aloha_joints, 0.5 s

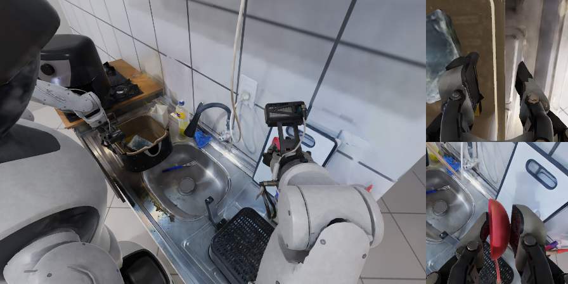R joints -43 -31 94 -109 -2 -21 78, 470 -287 450, 67 60 -44, 70 -70 12, 23. L joints 41 8 -13 -113 73 -42 4, 257 367 71, 12 -41 -90, -99 -1 -13, 39. Camera 127 -417 809, 48 50 -72, 73 -69 1
[0.721, 0.133, -0.226, -1.980, 1.280, -0.737, 0.073, 0.32, -0.758, -0.542, 1.642, -1.901, -0.041, -0.362, 1.354, 0.19]

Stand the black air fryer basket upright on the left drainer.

[0.723, 0.131, -0.225, -1.977, 1.280, -0.733, 0.072, 0.00, -0.537, -0.461, 1.231, -2.153, 0.031, -0.271, 1.499, 0.00]
